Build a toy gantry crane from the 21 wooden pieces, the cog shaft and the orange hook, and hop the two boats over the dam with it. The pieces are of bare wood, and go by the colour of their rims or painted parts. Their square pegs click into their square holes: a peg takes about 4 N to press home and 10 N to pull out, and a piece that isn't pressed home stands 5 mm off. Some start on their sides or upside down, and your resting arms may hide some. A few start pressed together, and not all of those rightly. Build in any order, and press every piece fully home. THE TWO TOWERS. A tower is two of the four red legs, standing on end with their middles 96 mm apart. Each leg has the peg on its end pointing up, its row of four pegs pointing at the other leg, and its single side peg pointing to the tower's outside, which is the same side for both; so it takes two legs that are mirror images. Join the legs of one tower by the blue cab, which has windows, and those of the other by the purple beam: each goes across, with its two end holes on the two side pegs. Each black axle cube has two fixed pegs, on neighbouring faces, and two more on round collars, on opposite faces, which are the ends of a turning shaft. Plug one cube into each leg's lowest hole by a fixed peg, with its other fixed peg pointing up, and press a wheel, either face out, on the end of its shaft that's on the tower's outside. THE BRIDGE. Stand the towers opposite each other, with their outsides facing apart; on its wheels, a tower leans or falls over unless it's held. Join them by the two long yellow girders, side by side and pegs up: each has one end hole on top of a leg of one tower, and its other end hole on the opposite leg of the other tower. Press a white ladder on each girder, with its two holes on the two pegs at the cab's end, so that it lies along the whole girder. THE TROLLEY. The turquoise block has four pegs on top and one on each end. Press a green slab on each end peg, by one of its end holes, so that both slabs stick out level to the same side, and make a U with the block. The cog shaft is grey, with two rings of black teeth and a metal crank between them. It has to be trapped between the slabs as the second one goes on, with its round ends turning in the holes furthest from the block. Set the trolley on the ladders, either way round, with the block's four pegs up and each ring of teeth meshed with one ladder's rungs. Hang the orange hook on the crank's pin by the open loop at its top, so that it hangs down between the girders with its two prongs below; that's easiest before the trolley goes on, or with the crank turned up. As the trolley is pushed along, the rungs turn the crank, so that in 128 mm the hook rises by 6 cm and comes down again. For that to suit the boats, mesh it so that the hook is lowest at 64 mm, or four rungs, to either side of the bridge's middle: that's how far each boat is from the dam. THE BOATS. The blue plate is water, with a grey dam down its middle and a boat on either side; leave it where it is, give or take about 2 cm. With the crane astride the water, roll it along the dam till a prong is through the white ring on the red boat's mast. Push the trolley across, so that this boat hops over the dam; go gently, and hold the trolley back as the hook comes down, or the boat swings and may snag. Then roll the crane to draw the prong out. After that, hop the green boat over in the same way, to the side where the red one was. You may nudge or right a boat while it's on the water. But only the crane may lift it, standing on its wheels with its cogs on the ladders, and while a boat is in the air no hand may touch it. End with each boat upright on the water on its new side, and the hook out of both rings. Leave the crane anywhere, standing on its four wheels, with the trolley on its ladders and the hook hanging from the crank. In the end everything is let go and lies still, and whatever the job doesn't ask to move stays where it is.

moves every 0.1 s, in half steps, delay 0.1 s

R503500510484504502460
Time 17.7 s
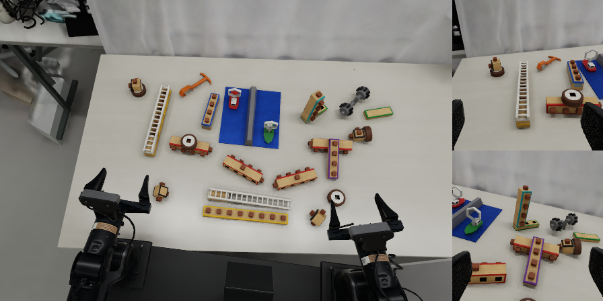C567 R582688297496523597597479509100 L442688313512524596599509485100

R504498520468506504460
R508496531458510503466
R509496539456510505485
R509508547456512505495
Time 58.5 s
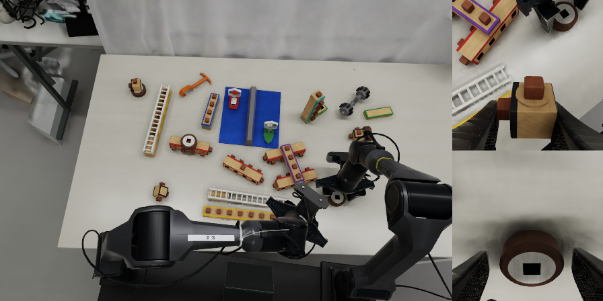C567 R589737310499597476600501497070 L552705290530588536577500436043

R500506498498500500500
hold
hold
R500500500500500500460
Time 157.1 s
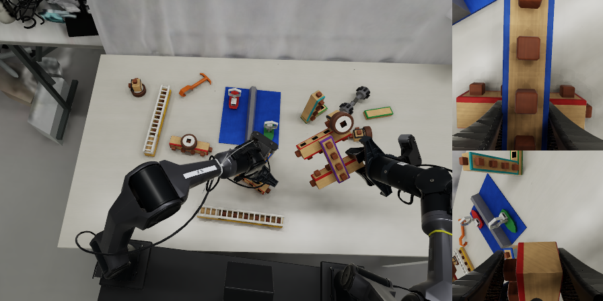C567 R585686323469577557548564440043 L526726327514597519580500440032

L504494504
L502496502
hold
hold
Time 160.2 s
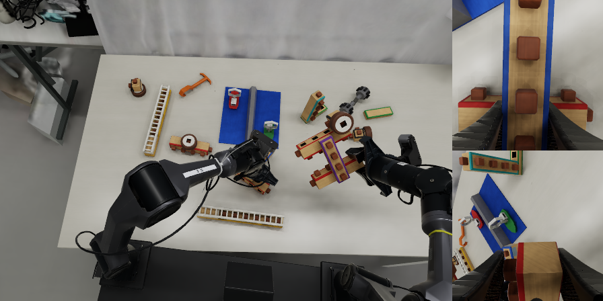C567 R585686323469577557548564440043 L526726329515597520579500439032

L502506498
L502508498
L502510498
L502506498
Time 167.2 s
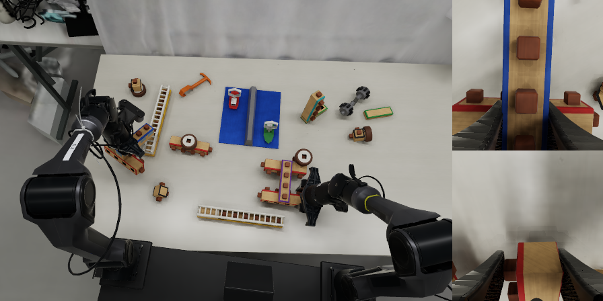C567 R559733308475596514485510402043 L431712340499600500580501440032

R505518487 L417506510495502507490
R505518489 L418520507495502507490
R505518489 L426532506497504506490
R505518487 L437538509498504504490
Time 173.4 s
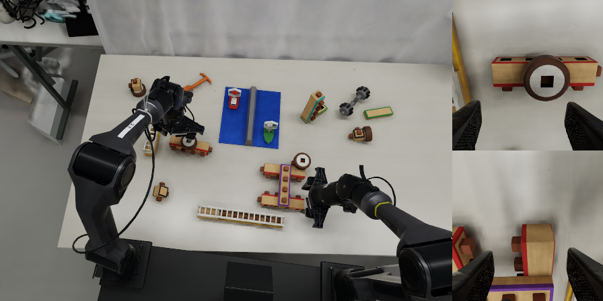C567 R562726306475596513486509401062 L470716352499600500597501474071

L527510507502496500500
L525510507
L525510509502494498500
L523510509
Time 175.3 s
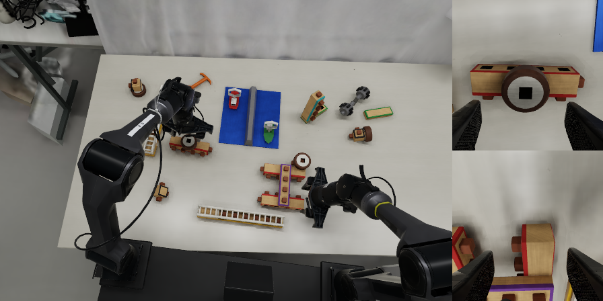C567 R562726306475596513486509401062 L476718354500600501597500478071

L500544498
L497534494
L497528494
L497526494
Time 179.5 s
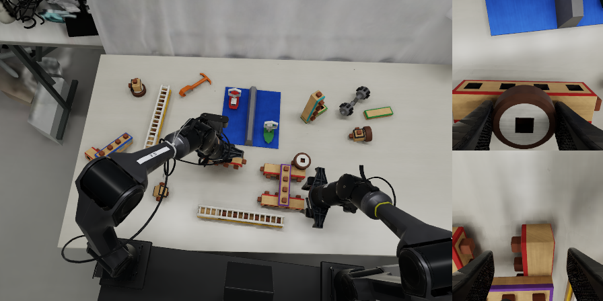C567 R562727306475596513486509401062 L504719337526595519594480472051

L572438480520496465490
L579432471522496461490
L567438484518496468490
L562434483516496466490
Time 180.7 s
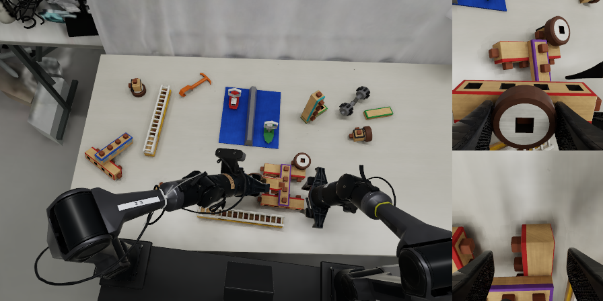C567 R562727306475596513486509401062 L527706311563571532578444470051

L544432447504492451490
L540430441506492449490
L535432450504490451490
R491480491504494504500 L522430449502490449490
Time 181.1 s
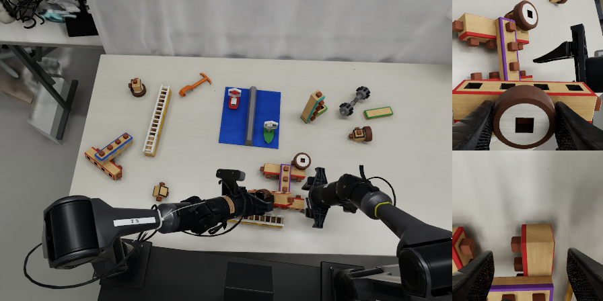C567 R562727306475596513486509401062 L531703299574558534567431473051

R482460482507486507500 L512426444502488445490
R480462480507486507500 L507428457502490451490
R475458475505482507500 L495424460502490449490
R471452471507482509500 L485420457502490447490
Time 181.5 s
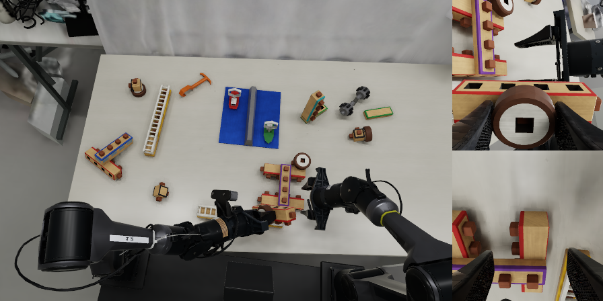C567 R560720304472595515491513401062 L530699289583543536553419475051

R473460475505484509500 L488426467501492454490
R471454473505482509500 L497436490500492466490
R466446470507478511500 L507446505501492476490
R462436466510476513500 L511452509504494481490
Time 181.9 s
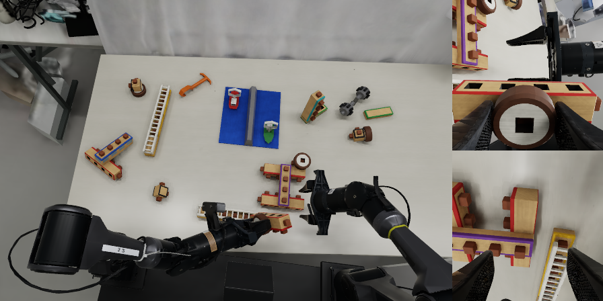C567 R556713299466593516500517401062 L527695284587532538542412477051

R460428468510476515500 L511456509504496483490
R458426471512476515500 L511458509504496485490
R458424471512474515500 L511460507502496486490
R458424469512474515500 L511464507503498488490
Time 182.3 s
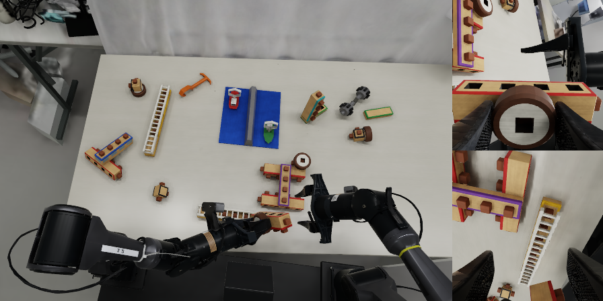C567 R551702293458589516511523403062 L527693284587529539540411477051

R458424469512474515500 L509472505503498492490
R460430470510476515500 L506484503
R465438474510478513500 L502492502
R471446477509482511500
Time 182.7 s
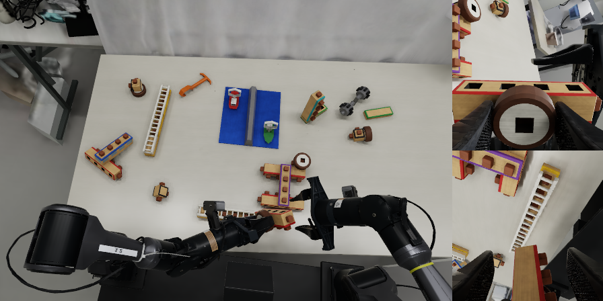C567 R546691288450585515521528406062 L529690285588526540537410476051

R478462486507488507500
R481466490505490507500
R481468492505490507500
R483468490505490507500
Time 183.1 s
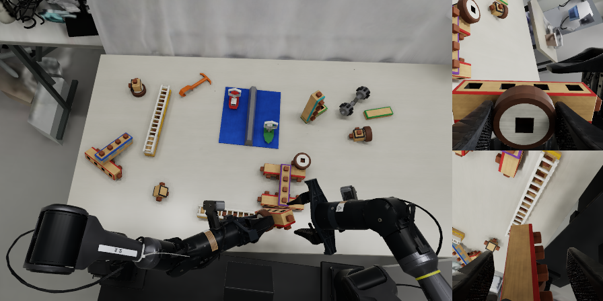C567 R544687286447584514524531408062 L528690285588526540537410476051

R483470490505490507500
R483474492505492506500
R483474494505492506500
R485474494505492507500
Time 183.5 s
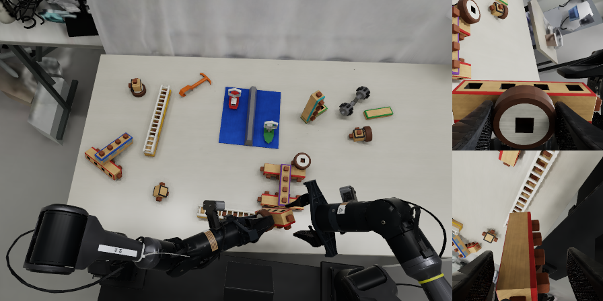C567 R542684284445582513528533410062 L528690285588526540537410476051

R485474496505494506500
R488480497505494506500
R490484499504496504500
R492486501
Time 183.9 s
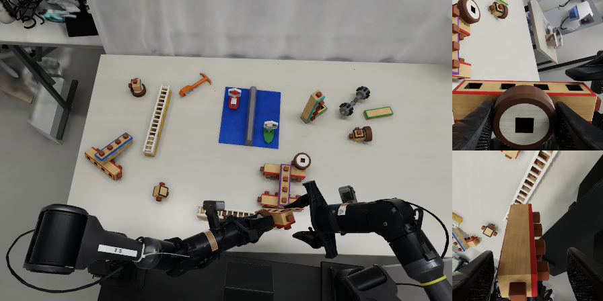C567 R541683283444582513529534410062 L528690285588526540537410476051

R492488501
R492488501
R492488503
R494490503
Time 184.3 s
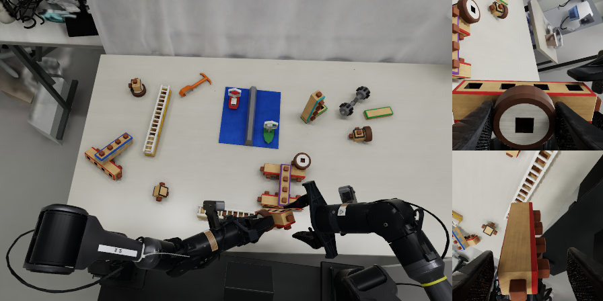C567 R541682283443581513530534411062 L528690285588526540537410476051

R496494502
hold
hold
hold
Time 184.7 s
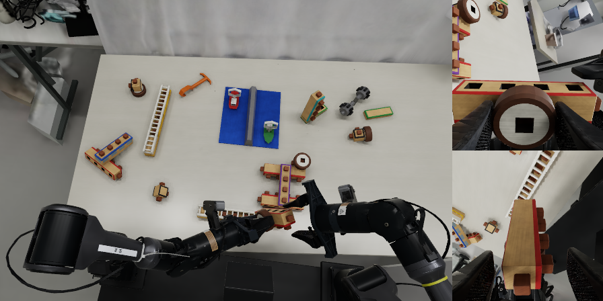C567 R540681283443581513530535411062 L528690285588526540537410476051

hold
R488516501
R478528504498500502500
R475534509
R485528508
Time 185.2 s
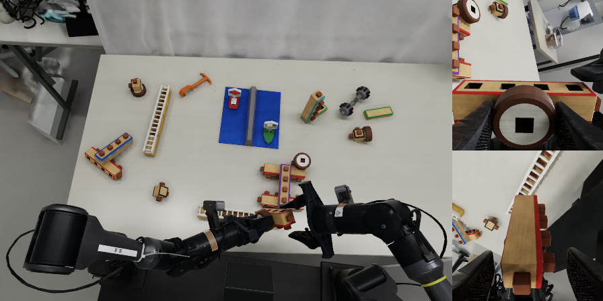C567 R537682283441580513530537412062 L528690285588526540537410476051

R487528508
R489528505
R489528505
R491526505
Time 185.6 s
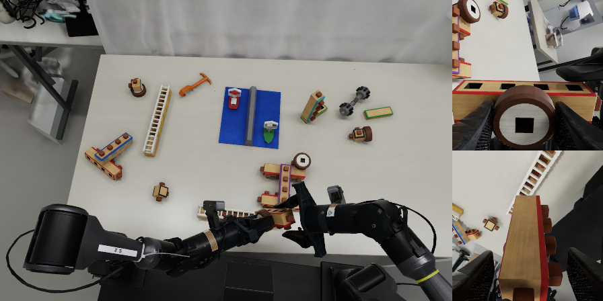C567 R535685284441579513530537412062 L528690285588526540537410476051

R494522505
R494522505
R492522503
R494520503
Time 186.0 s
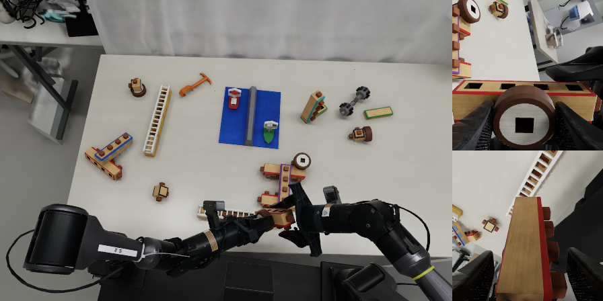C567 R534687284441579513530537412062 L528690285588526540537410476051

R496518502
R498516502
R500514502
R502514502
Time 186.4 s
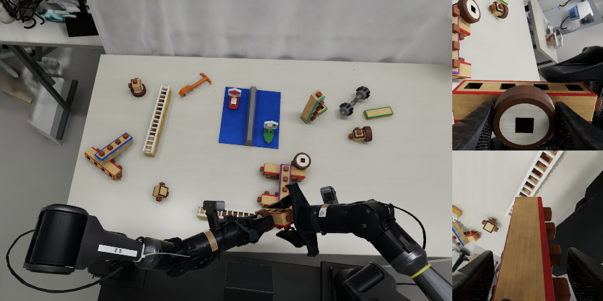C567 R533688285441579514530537412062 L528690285588526540537410476051

R502514502496502498460
R502512502496502498460
R502512502496502498460
R502508502498502498460
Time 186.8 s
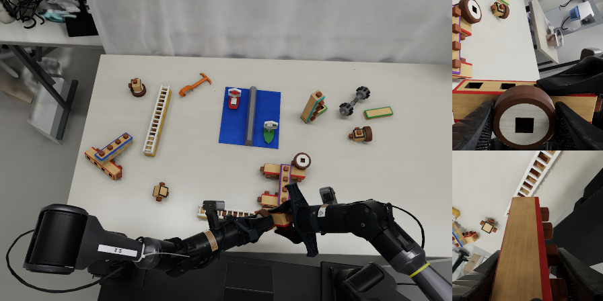C567 R533689284441580512530536412043 L528690285588526540537410477051

R502506502500502500460
R502506502500502500460
R502504504
R502502504 L502496500
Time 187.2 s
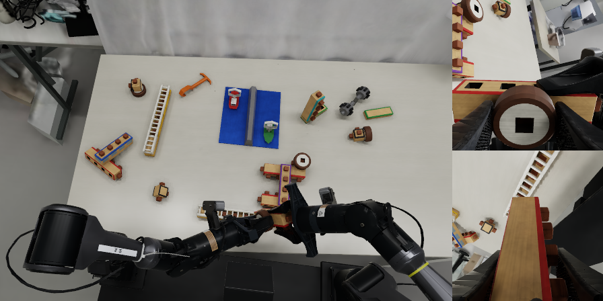C567 R532689284440579512530536411043 L528690285588527540538410477051

R502502502 L502496500
R502502502 L502496500
R502502502 L502496500
R502502502 L502496500
L502496500
L502496500
L502496500
L502496500
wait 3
R507508505500502496490 L498498498
R513514509499504494490 L495498494500502498490
R517518510499506492490 L493498493
R521522512499508490490 L493498491500504500490
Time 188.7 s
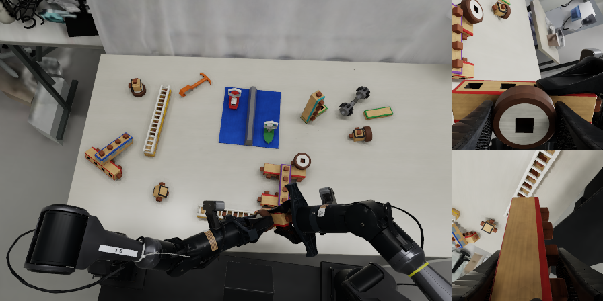C567 R532689284440579512529536411043 L528690285588526540538410477051

R524526513499508488490 L491500491
R528528515500508486490 L489500489
R532532516500508484490 L488500487
R534534518500510484490 L486500485500506502490
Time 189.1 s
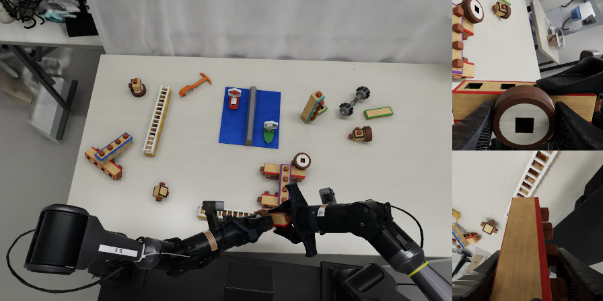C567 R532690284440579512527534410043 L528691285588527540538410477051

R535534520500508484490 L486500487500506500490
R535532520502508484490 L488498487
R530528517502506484490 L493496489
R506504503 L493508495
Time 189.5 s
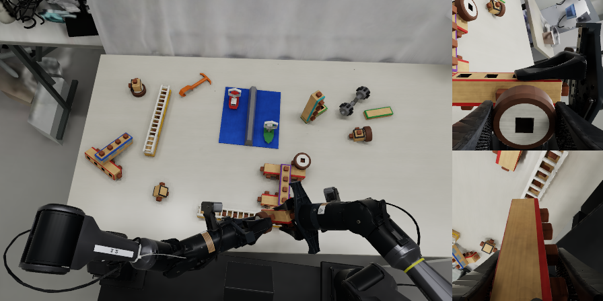C567 R538697288450585514526531408043 L528687283590522538533409474051

R494490499 L490522499497500510490
R492488497 L490524501497500510490
R492488497 L492524501497500510490
R494488497 L492520503497498506490
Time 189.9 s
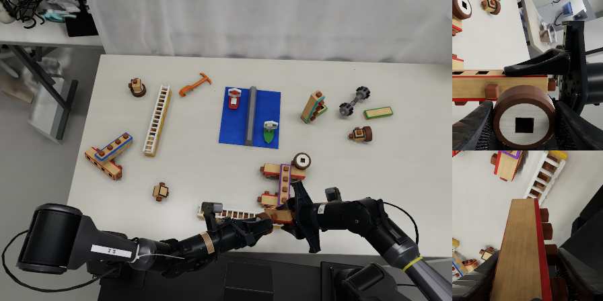C567 R538697288450585515525531408043 L527688283590524537535410474051

R496492496 L494512505
R498494496 L496506504
R498496496 L498504502
R498496498
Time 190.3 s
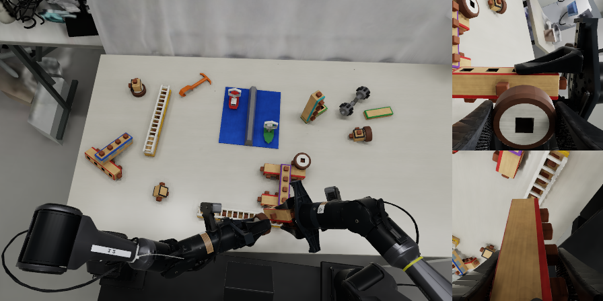C567 R538696288450585514526531409043 L527689283589526538536410476051

hold
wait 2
R506502501 L504474514506500499490
R513504505502498500490 L507448527514502498490
R517508506 L512424537520502496490
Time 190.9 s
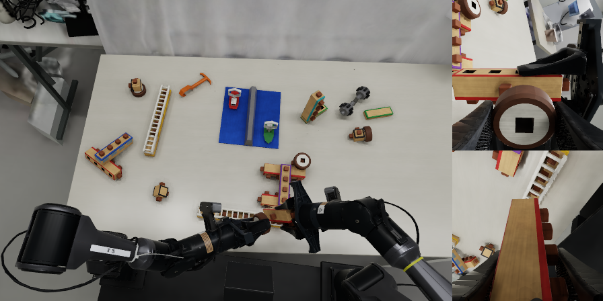C567 R538695288449585515526531409043 L526688285588526539537411475051

R515508504 L513432527518504496490
R510510501 L509428525520504496490
R506510497 L503422528524502495490
R506510495 L502410534528502495490
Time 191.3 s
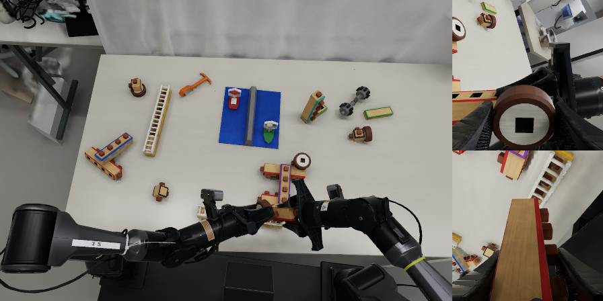C567 R539695289449584515527533409043 L527678290589521540536413466051

R506510495 L501426526522502496490
R506508495 L495426525524502497490
R504506498 L489422527526502497490
L486410532530500497490
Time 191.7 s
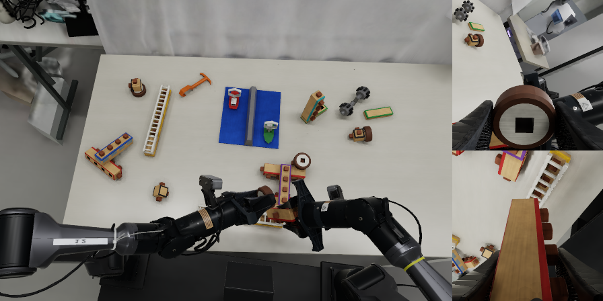C567 R540696288449585515527532409043 L526668296589516542535417457051

L491426523524500497490
L484426522526500499490
L476422523530498501490
L471410527534498500490
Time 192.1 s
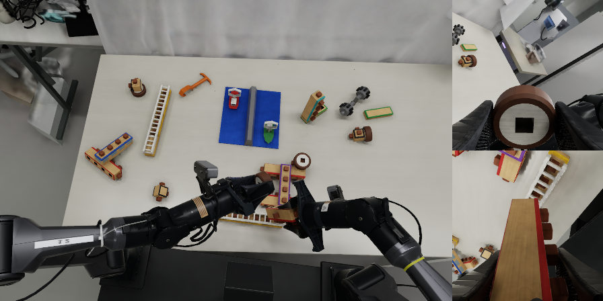C567 R540696288449585514527532409043 L524658299589511544536422448051

L478428521526498499490
L474428517526498499490
L466424518530496503490
L458414521536494502490
